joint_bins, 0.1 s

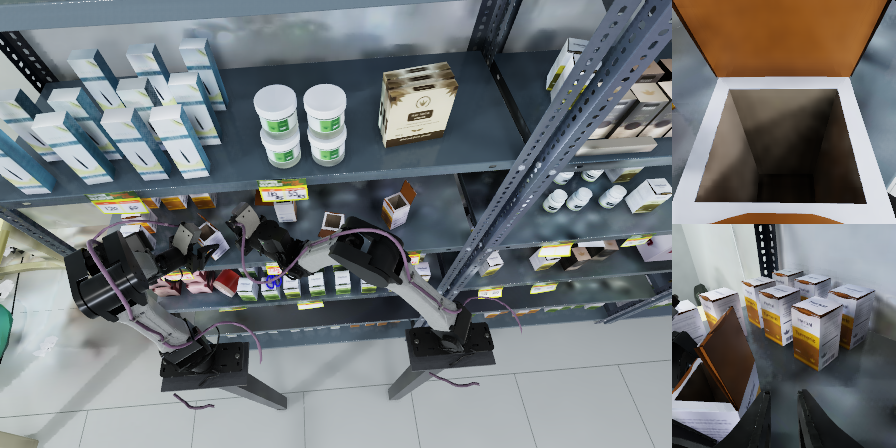R joints 61 137 81 49 10 4, 334 236 137, 63 77 -11, 77 -64 -5, 13. L joints 29 99 29 11 59 55, 318 323 68, 65 -62 -44, -69 -73 0, 56. Camera -190 -27 974, 51 -2 -86, -7 -100 -2

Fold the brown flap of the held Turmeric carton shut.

128 129 131 127 128 130 10 128 128 128 128 128 128 143
